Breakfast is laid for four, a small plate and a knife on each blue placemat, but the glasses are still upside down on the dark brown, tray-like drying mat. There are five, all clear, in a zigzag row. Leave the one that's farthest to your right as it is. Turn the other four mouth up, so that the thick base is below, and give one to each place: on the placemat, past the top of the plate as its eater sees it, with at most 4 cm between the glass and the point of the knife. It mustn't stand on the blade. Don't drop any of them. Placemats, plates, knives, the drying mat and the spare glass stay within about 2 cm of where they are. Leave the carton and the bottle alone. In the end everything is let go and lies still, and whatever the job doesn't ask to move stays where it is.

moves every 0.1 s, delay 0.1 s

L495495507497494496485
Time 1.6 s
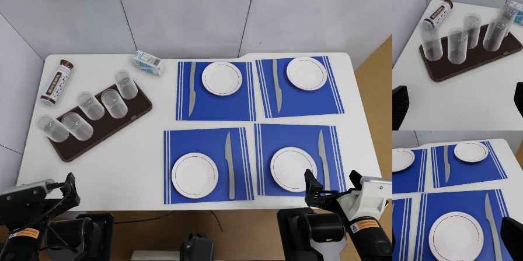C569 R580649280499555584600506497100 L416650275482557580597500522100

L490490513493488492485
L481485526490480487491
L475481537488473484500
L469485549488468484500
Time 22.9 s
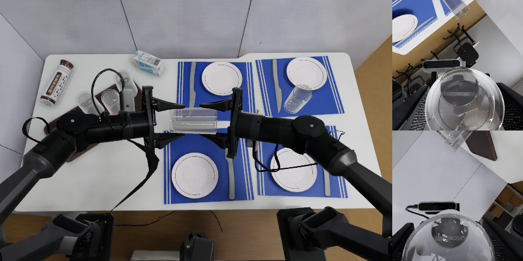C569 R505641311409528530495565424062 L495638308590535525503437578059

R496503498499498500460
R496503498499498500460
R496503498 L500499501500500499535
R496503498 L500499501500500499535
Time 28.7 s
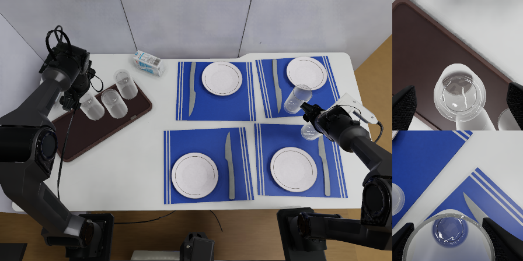C569 R602689327531588536570504429062 L410682349467594509527500596085

R505511504496502500490 L502527500
R504509502497501500490 L502519501
R503507501497501500490 L501514502
R503505500498501500532 L501508502501500500460
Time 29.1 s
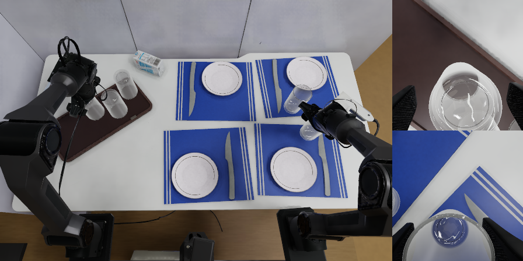C569 R602693329531589532569502428062 L411690348467594509527500596085

R503502500499501500532 L501504501500500500460
R503501499500501500527 L500501501500500500460
R502502497499501500507 L500500500500500500460
R502502496 L500500500500500500460
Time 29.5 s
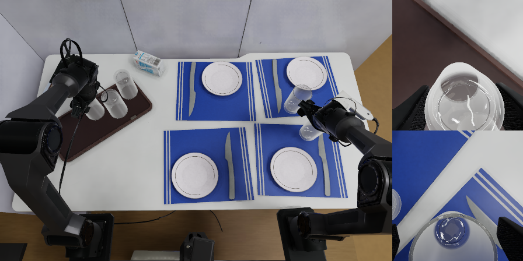C569 R603693330531589532570502428093 L411692348467594509527500596060

R502503496 L500500500500500500460
R502503496
R498487492499504501500 L494481497502501499490
R493472487499506502500 L488462495504501499490
R474464475497510512500 L481436489507501496490
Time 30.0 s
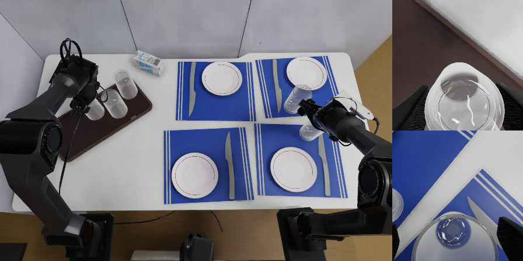C569 R602691330531589533569503428093 L411691348468594510527499596060

R457464463494514522500 L476416486511501494490
R440473460492512531500 L488407481514504487490
R430480462491509536500 L503406480517508481490
R425481468493504538500 L533421483519513475490
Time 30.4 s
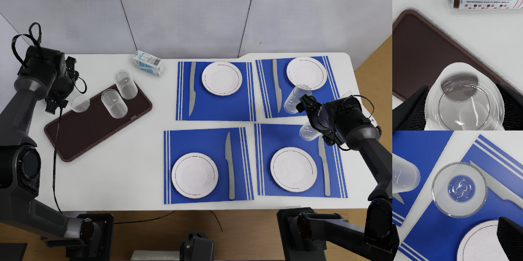C569 R592680324518594529558514420093 L405671345473595518528489595060

R422478474495501539500 L558436487519518471490
R422472479498499539500 L579453489517520468490
R422468482499497539500 L589464488515521467490
R424461485501496539500 L593472484512520466490
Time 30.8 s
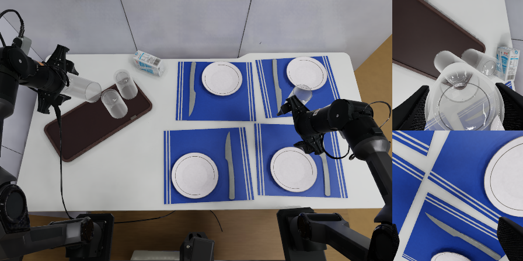C569 R566671315475593526543534417093 L422649339511592538535461585060

R426457487502495540500 L596474482511519466490
R429451488504495540500 L594473478509516465490
R432448488505495539500 L593472474507515465490
R437446487504495539500 L589473467503513464490
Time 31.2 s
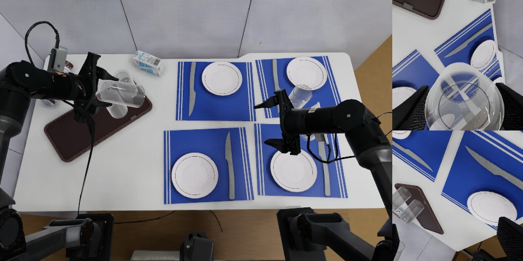C569 R546659314443577529529552420093 L448646332545581538534445577060

R441447486503495539500 L587474462501512463490
R449457486501496535500 L581476456497510462490
R456468486500497530500 L577477452494509461490
R473482489499498519500 L561478462494506464490
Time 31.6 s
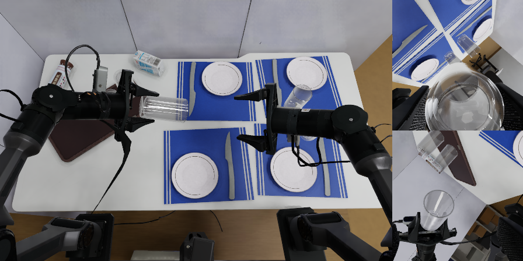C569 R525641312415544530506564423093 L480643317579556524520438575060

R487491494499499510500 L547479473496503468490
R496497497499500504500 L526480489500500479490
R498500497 L512482499502498487490
R498500497 L505485503503499493490
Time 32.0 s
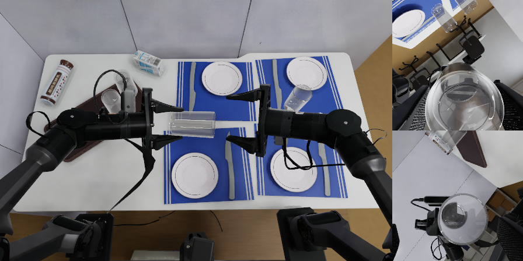C569 R520638310411535529500564423093 L494641308593533518506439579060

R498500497 L503487503503499495490
R499500497 L502487502502500496490
R499500497 L502488502502500496490
R499500497 L502488502502500496490
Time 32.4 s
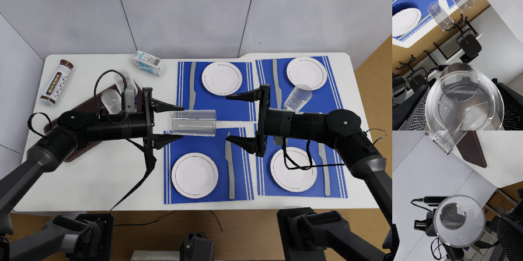C569 R520638310411535529500564423093 L494640308593532519505438579060

R499500497 L502487502502500496490
R499500497 L502487502502500496490
R499500497 L502487502502500496490
R499500498 L502487502502500496490
R499499498 L502487502502500496490
R499499498 L502488501502500496490
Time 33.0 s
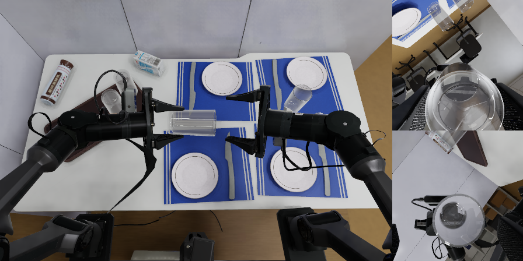C569 R520638310410534529499563423093 L494640308593531520504438579060

R499500498 L502490501501500497490
L501493500
L501495499
L501495498
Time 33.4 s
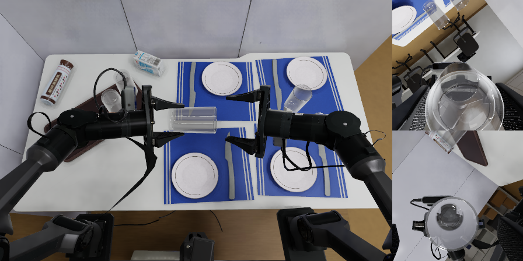C569 R520638310410534529499563423093 L494639309593530521503438578060

L501495498
L501496498
L501495498
L501496498
L501496498
L501496498
L501496498
L501495498
L501496498
R494501501500500501500 L501496499
R487503501500500502500 L501496498
R476504503 L501496498
R469507507500502502500 L501497498
R470507509500503501500 L501497498
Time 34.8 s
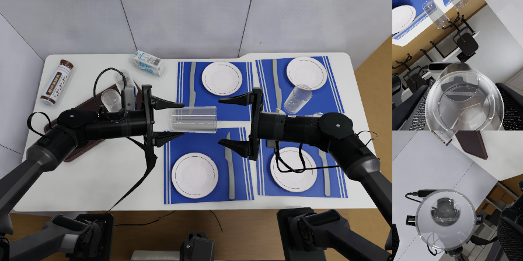C569 R514638308408531526499564423093 L494638309593529521502438578060

R474506509500503500500 L501497498
R481504508500503499500 L501497498
R485503508500503499500 L501497498
R492501509500503499460 L500497498
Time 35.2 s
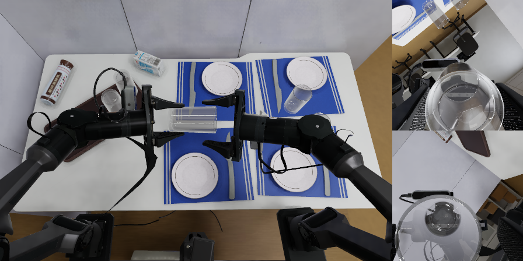C569 R506640308408530526498563423093 L494638309593529520502438578060

R496500509500503499460 L500498499
R499500508501502499460 L500498499
R499503505500501499460 L500497501
R499503505500501499460 L500497501
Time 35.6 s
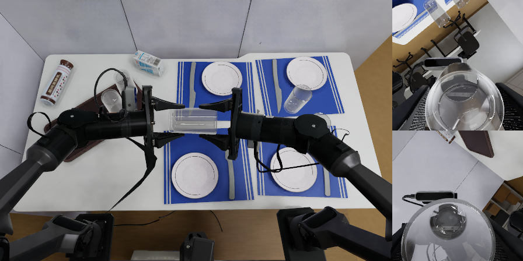C569 R505639309409529528497564423063 L495638308594529519503438578060

R499503505500501499460 L500498501
R499503504 L500498501501499499535
R499503505 L500498501501499499535
R499503504 L500498501501500499529
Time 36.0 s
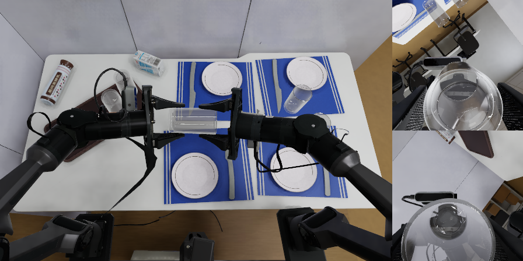C569 R504640309409530528497564423063 L495637308594528520502438578074

R500499503 L499503500500500501510
R500497502 L498506500
R500496502 L498507500
R500497502 L498507501
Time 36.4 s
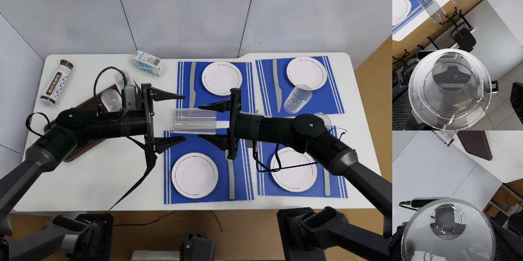C569 R504641310409531528498564423063 L495636308594526520501437578093

R506504511502500496490 L487509504504502507500
R512512521503498492490 L476511507509505512500
R513519529508495482490 L467519516516508521500
R510520531512491475490 L464527523521511528500
R508519531514490470490 L461535532523512533500
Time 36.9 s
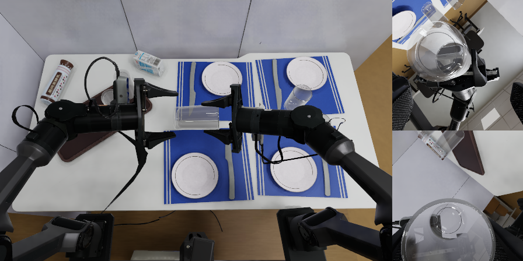C569 R507646314412539527505565424063 L490635310593531518509431572093

R508520531513490468490 L457540537522511535500
R507522533514491467490 L452543542522511536492
R507523535514492467490 L448543545521510536492
R506524537515492467490 L442544547520511536495
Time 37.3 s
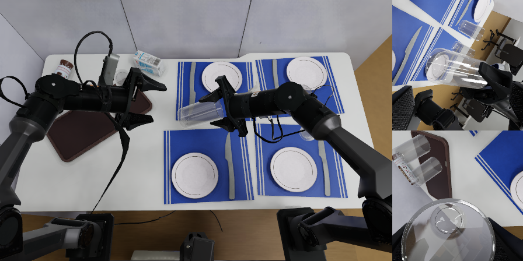C569 R509656324429567522544566439063 L477644323579558519545424546088

R506524538516492467490 L438543548520511537500
R506523539516491467490 L434543549519512538500
R505523538516491467490 L431542549518512538500
R504521537516492468490 L429541549518513538500
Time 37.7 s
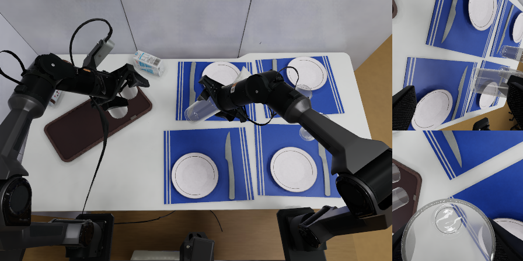C569 R511667333456586525574550455063 L460655337557579523576439522086

R503520536517492469490 L427540548517514539500
R502518535516492471490 L430540545516515539500
R501516534516492473490 L433540542516516539500
R500513530514494479490 L448538532515516533500
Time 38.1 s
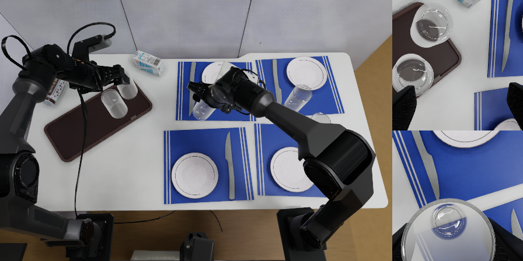C569 R512678342485593533592525470063 L440666350529591530595470499086

R499512527512495483490 L461535523513515528500
R497509524510497488490 L475525513509510519500
R496506522509497492490 L484517507505505511500
R497502518507498495490 L491510504502502506500
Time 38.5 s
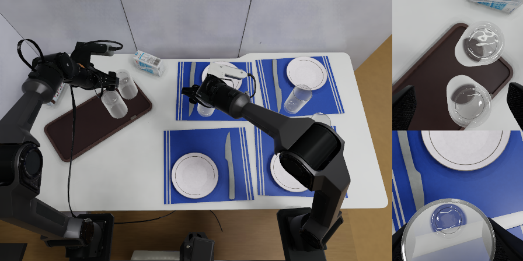C569 R512685348501592540597508478063 L429675356511592539598495483086

R497498515507499497490 L494508503501501504500
R496494513506499499490 L494508502501501504500
R496490511505500501490 L494508502501501504500
R496489510505500501490 L494508502501501503500
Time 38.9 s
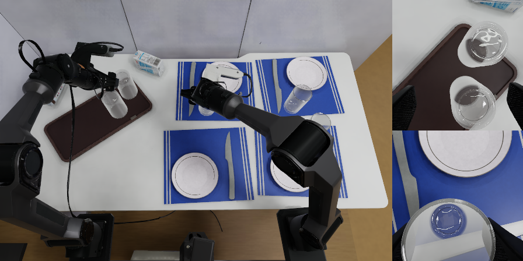C569 R513689350506591542598503480063 L429675357510591539598497482086

R496488509505500502490 L495508502501501503500
R497489509505500501490 L495508503501501503500
R497489508504500501490 L494508502501501503500
R497489508504500501490 L494508502501501503500
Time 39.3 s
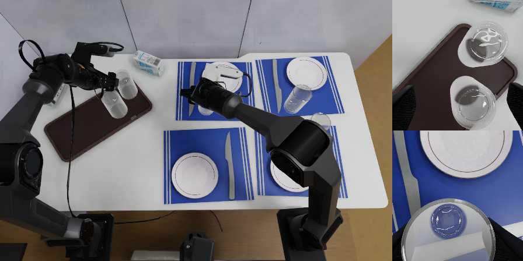C569 R512689350505591542598503480063 L429675357510592539598497482086

R497489508504500502490 L494508502501501503500
R497490508504500502490 L495508503501500503500
R497489508504500502490 L495508503501500503500
R498490508504500501490 L494508502501500503500
R498490508504500501490 L494508502501500503500
R498490508504500501490 L494508503501500503500
R498489508504500502490 L494508503501500503500
R495492509504500501490 L494508502501500503500
R492497508503499501490 L494508502501500503500
